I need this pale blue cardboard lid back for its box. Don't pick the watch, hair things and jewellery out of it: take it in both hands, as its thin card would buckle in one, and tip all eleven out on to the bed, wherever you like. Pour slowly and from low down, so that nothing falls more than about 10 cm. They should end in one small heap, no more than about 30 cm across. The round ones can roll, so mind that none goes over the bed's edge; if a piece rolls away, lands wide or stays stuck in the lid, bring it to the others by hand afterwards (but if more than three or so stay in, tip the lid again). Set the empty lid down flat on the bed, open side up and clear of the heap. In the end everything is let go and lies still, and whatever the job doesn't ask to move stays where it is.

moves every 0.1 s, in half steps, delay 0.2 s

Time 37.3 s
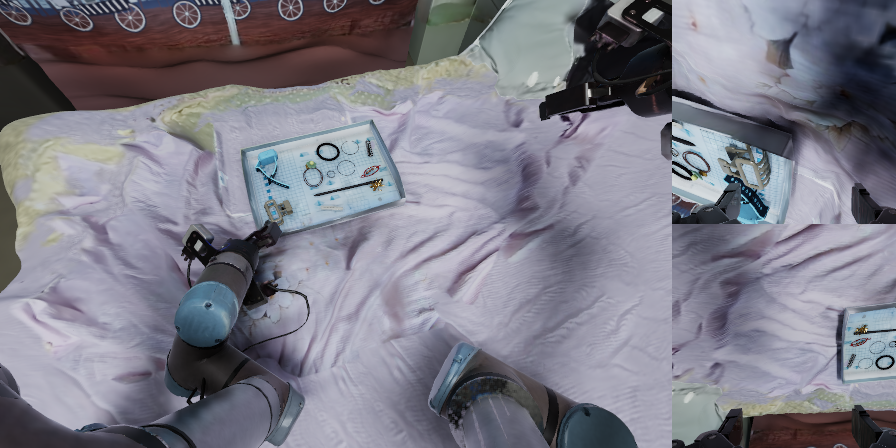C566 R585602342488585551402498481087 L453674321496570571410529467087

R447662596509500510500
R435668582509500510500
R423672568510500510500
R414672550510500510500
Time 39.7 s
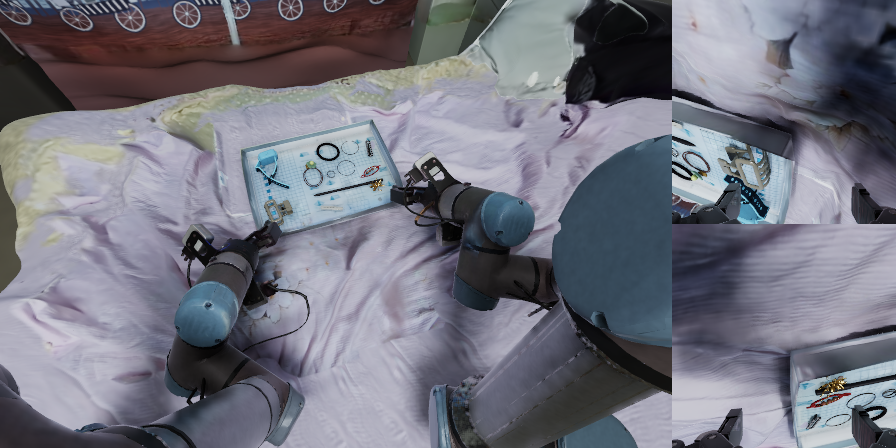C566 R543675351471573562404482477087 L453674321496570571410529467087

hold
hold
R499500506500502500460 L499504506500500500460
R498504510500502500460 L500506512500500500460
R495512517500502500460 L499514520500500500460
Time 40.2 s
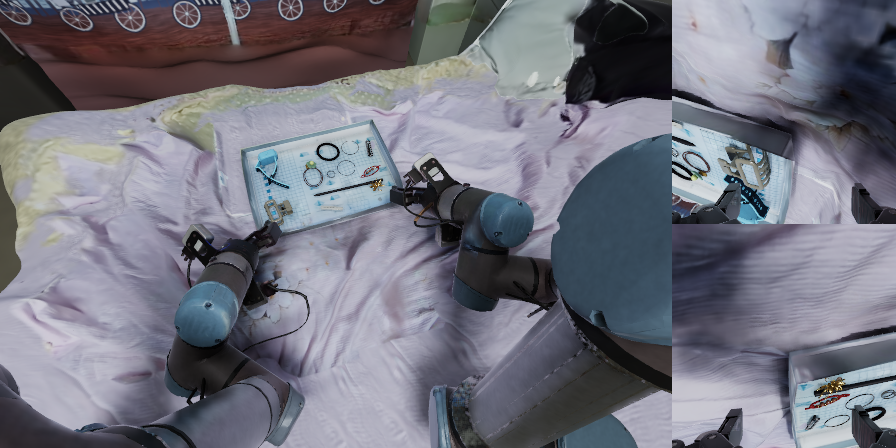C566 R542676350471573562404482477087 L453674321496570571410529467087

R494518523 L498522524
R491524527500500500460 L497526528500500500460
R489528529500500500465 L499530530500500500461
R489530529500500498477 L499532530500500500474
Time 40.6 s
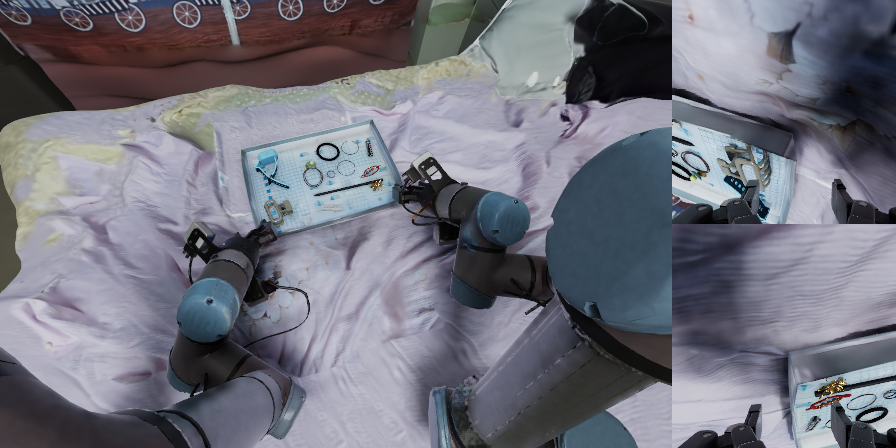C566 R542677352471573562404481478053 L453675323496570571410529467054

R489530529500500498477 L499532530500500500474
R489530527500500498488 L497530530500500500482
R489528527 L497528528
R492524523 L498524524
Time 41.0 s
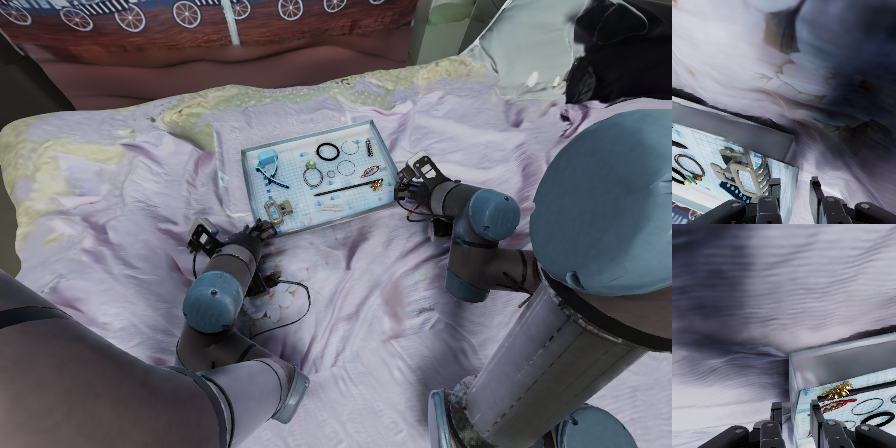C566 R540680355472573562404482478024 L453679327496570571410529467023

R492520521 L497522520
R495516515 L497518516
R496512511 L498514512
R499508508 L499510508
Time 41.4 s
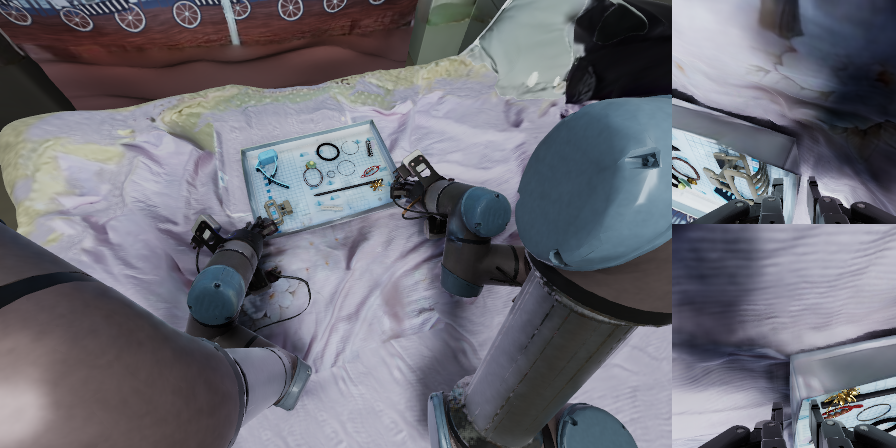C566 R539683358472573562404482478023 L453682330496570571410529467021

R499504506 L499506504
R501502504500500500476 L500504502500500500479
R501500504500500500476 L500502502500500500479
R502500502500500500476 L500502500500500500479
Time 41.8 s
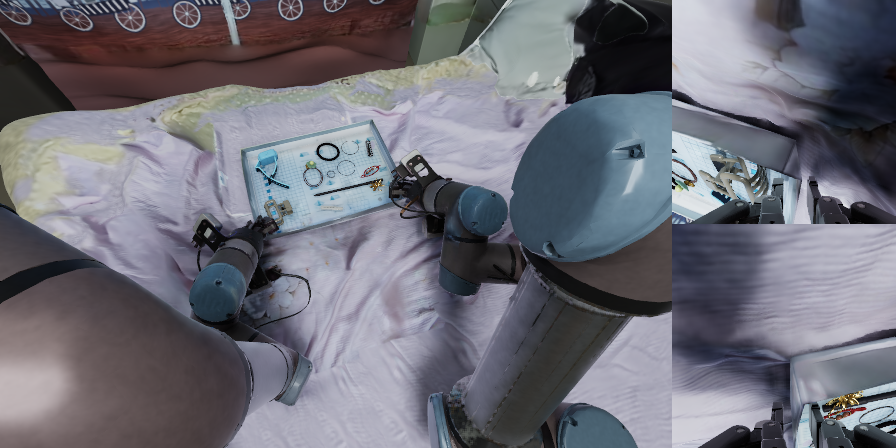C566 R539685358472573562404482478023 L453683331496570571410529467021

hold
R502500500500500500490 L498500500500500500491
R502500500500500500494
R502500500500500500494
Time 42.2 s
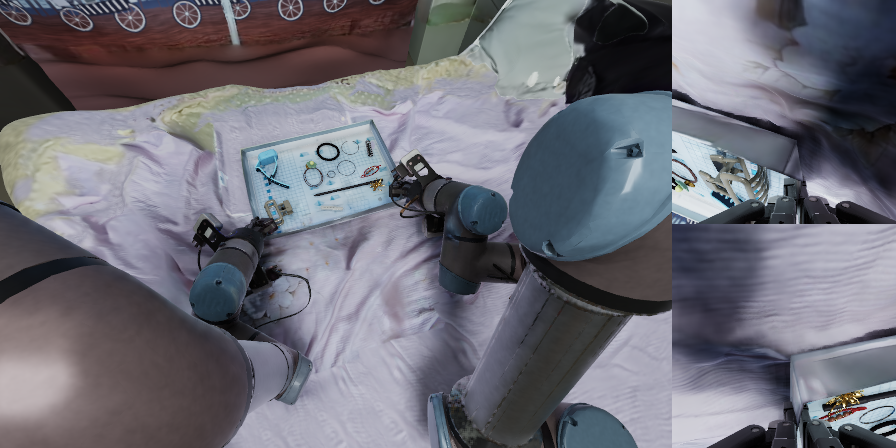C566 R539685359472573562404482478005 L453683331497570571410529467004

R502500500500502500494
hold
hold
hold
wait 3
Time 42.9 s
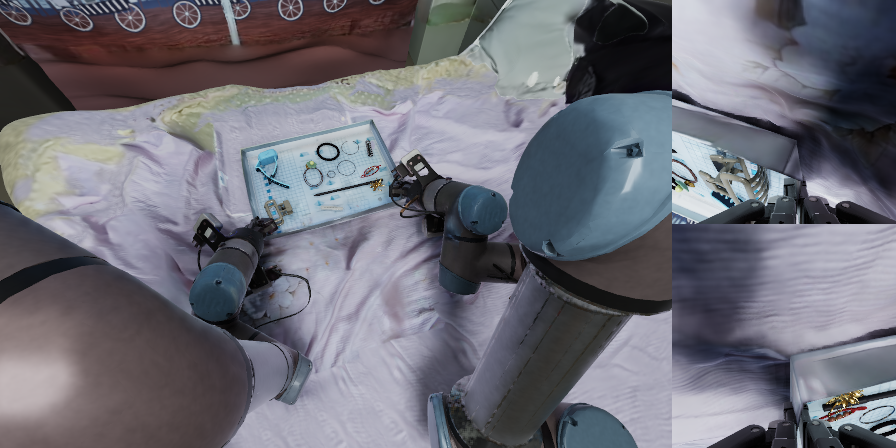C566 R539685359472573562404482478005 L453683331497570571410529467004

R500494498 L498494498
R500490498 L498488498498500502497
R501480496500500502494 L499476496
R503472494 L499464494497500504497
R503470494 L499460492
R503466492499500504495 L500456490499500506497
R501464492 L500456490
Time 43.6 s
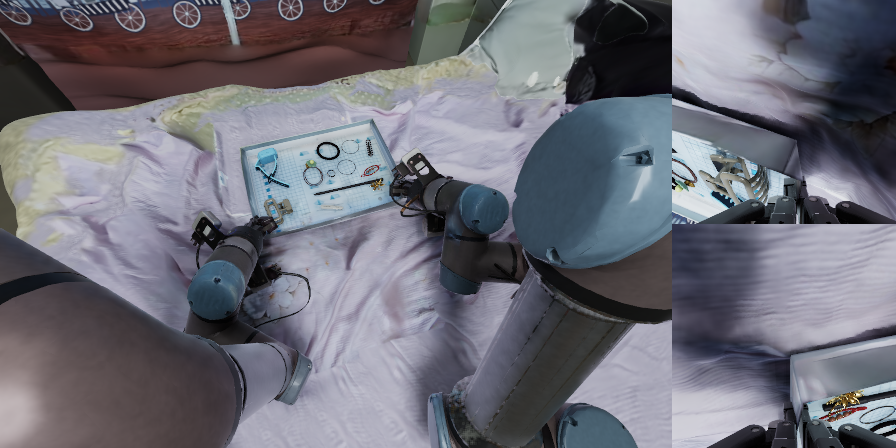C566 R539683359471573562404481478005 L453681331496571571410528467004

R501464492499500504495 L500454490
R501464492 L500454490499498504497
R501472492 L499464492
R503480494 L499474494
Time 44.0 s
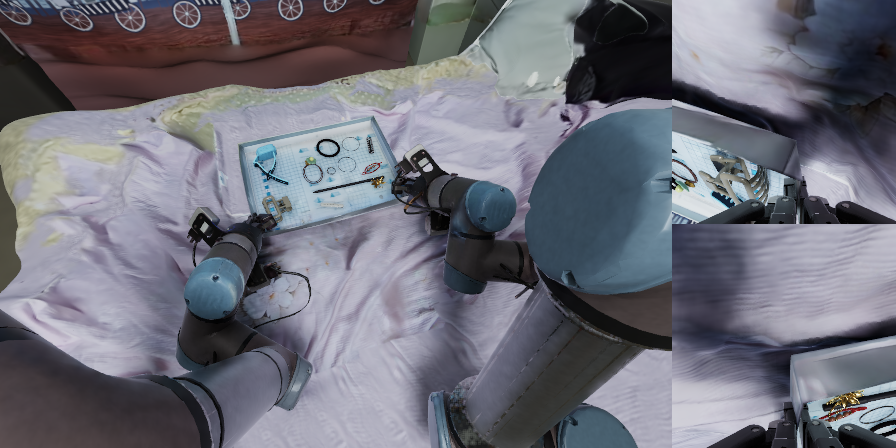C566 R539679358470573562405480478005 L454676330495571570409527467004

R503488496 L499486496
R502492498 L498492498
R500496498 L498496498
R500496500
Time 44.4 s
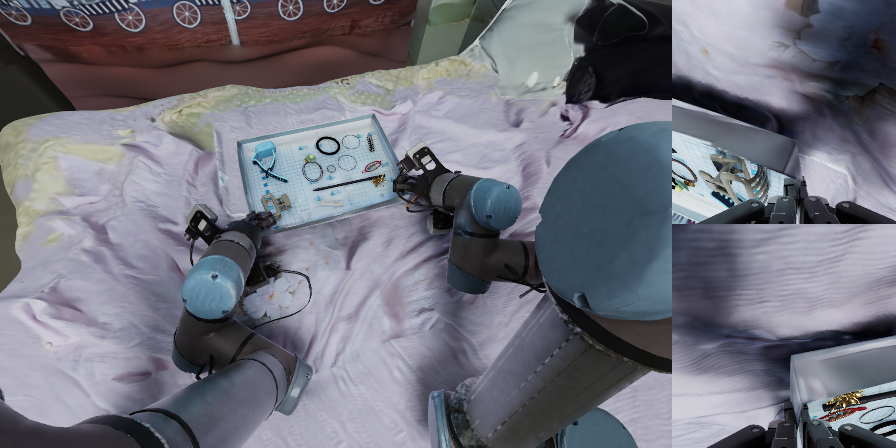C566 R539677357470573561405479478005 L454672329494571570409526467004

hold
hold
R500498498497500504495 L499488496497500504497
R501498494495500507495 L499476496495500507497
R501496492494500511495 L499464494492500511497
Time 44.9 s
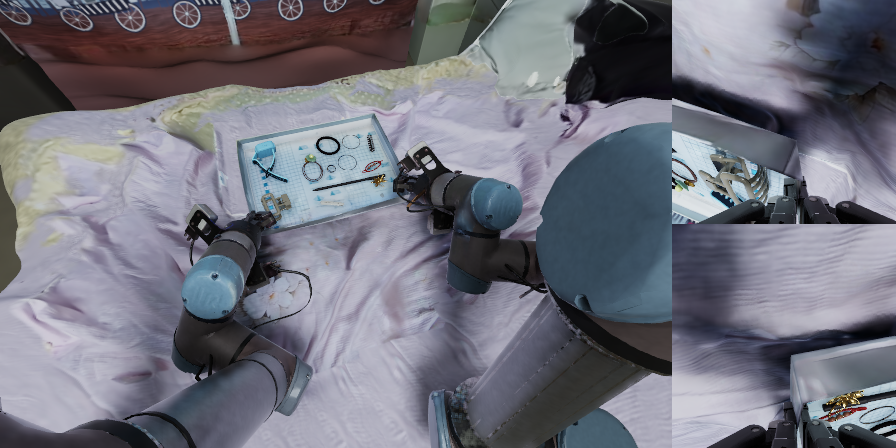C566 R539677357470573561405479478005 L454672329494571570409526467004

R501496492492502513495 L501456494490500512497
R500496490492502513495 L501452494490500512497
R500496490490502512495 L501454494490500512497
R500496490490502512495 L501452492490500512497
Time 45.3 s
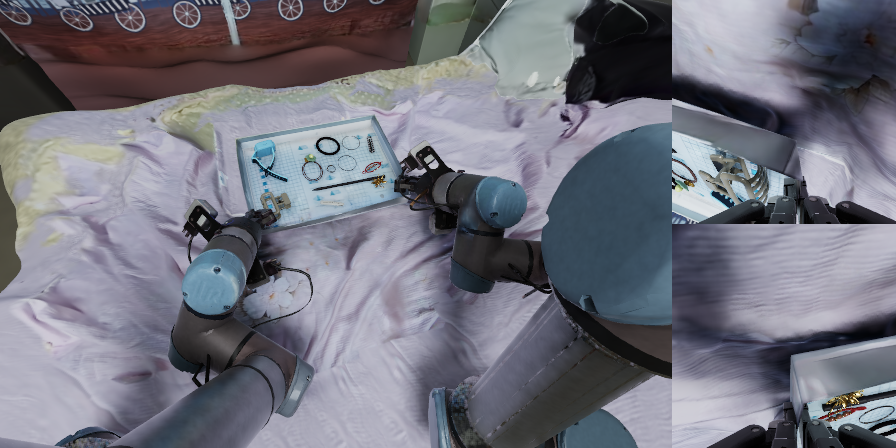C566 R539677356467573559406475478005 L454668329492573568408521466004

R500496490490500512495 L503452492490500512497
R498498489490500512495 L503450492490500512497
R498498489490500512495 L503450492489500514497
R498498489490500512495 L503450494489500514497
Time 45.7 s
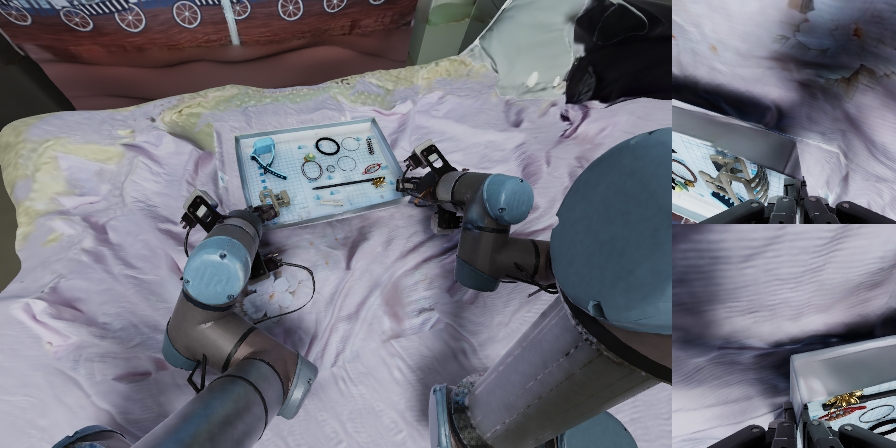C566 R539676355463574556407469480005 L454663328488575565407515465004

R498496489490500512495 L503452494490500512497
R498496489492500513495 L505452495490500512497
R498496489492500513494 L505452493490498512497
R500496488492500513494 L507450493490498512497
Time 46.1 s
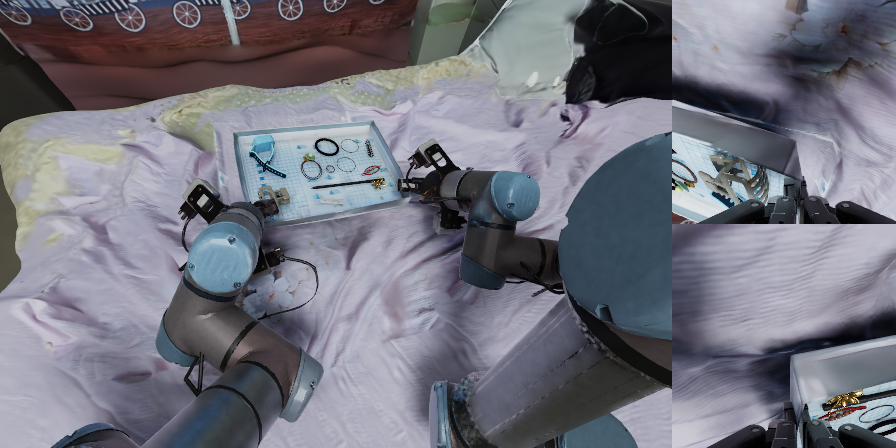C566 R538677354459574553409463481005 L455657327484577561407508465004

R500496488490500512494 L508450491492498513497
R498496487490500512494 L509450493491498515497
R498496487490500510494 L507454493492498513497
R500496488492500511494 L509454493492498513497
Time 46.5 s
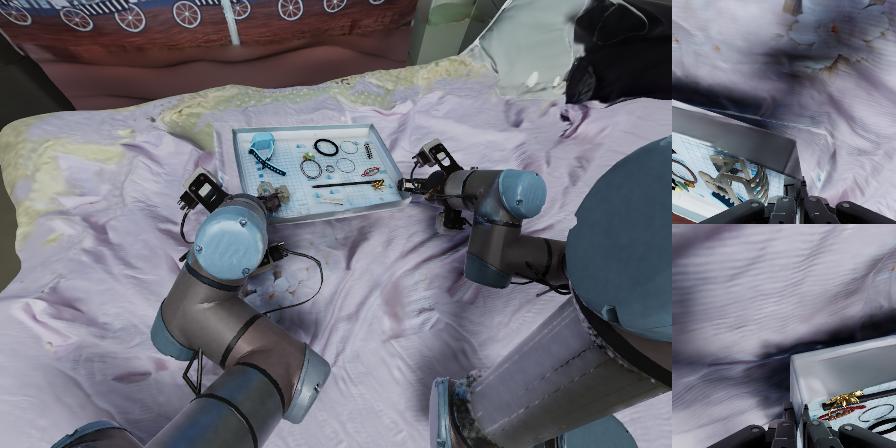C566 R538676352455574550411457483005 L456652326480579558407502464004

R500496488492500511494 L511454494492498513497
R500496486492500513494 L512452492492500513497
R500498488492500511494 L511458494492500511497
R500498486492498511494 L512458492492500511497
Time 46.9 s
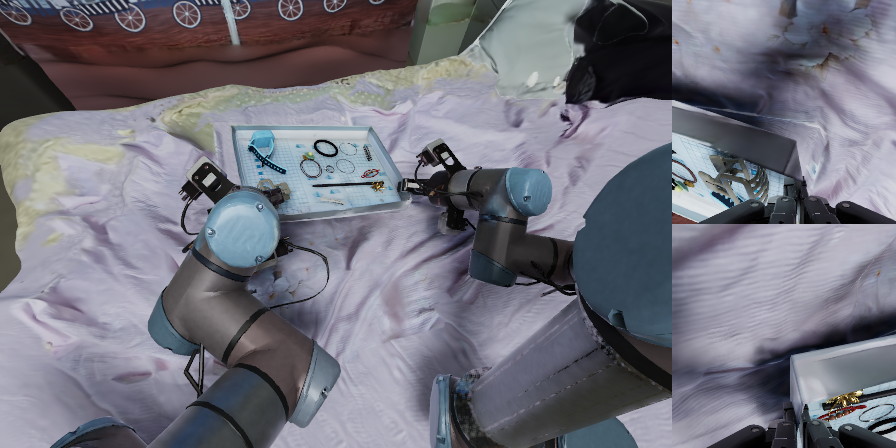C566 R538676351451574547413453485005 L457646326475580555407496464004

R500496486492498511494 L512458492492498511497
R500496486492498511494 L514454492492498513497
R500496488494500509494 L511460494494498511497
R500496488494500511494 L511458494494498511497
